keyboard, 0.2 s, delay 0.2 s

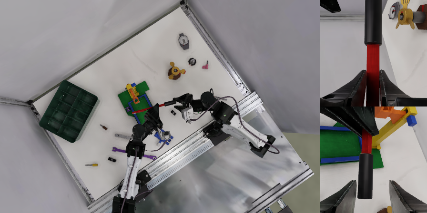R 78 1144 104, -94 33 -2, -19 -49 85, 40. L -11 1172 85, 67 28 69, -3 94 -35, 14. Camera 1425, 0 100 8, 100 0 0

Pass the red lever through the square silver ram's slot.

R> x1 L> d1 f1 x14
